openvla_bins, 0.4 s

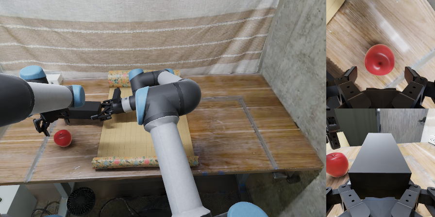R -343 20 1106, -96 23 13, -4 -61 79, 74. L -464 89 968, 0 75 66, -65 50 -57, 85. Camera 817, 0 -75 -67

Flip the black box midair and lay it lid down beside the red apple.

126 131 129 130 130 126 153 128 128 128 128 128 128 255
